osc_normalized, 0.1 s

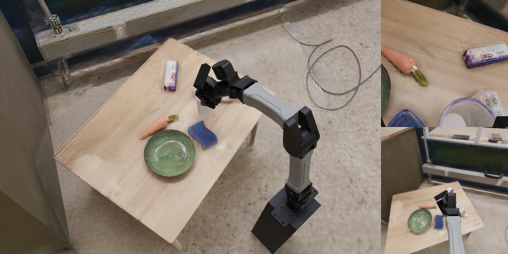R 491 8 152, 68 27 -68, 48 -87 14, 40. Camera -65 576 1311, 37 -33 -87, -66 -75 0

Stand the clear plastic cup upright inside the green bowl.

[0.003, 0.001, -0.016, 0.000, 0.000, 0.000, -0.08]
